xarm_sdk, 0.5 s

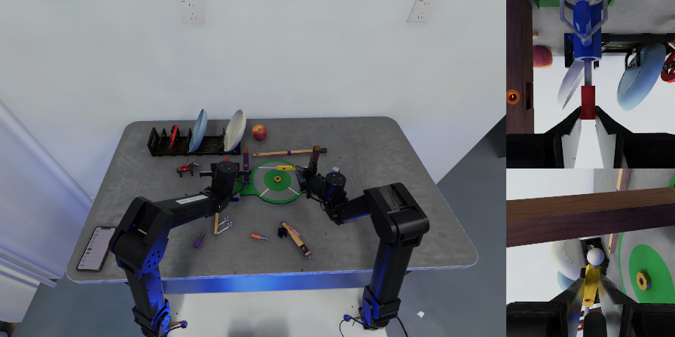R 477 -146 103, 85 49 -19, -22 0 -98, 14. L 487 118 147, 94 2 -34, -1 100 1, 14. Camera -106 49 832, 63 -3 -78, -4 -100 1
right.set_servo_cartesian([476.9, -145.9, 103.5, -100.9, 6.1, -61.0])
right.set_gripper_position(132)
left.set_servo_cartesian([486.7, 118.0, 146.9, 178.9, 70.3, 179.8])
left.set_gripper_position(130)

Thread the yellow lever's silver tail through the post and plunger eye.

right.set_servo_cartesian([489.4, -128.1, 124.6, -91.7, 0.5, -59.1])
right.set_gripper_position(0)
left.set_servo_cartesian([486.7, 118.0, 146.8, 179.0, 70.2, 179.8])
left.set_gripper_position(0)
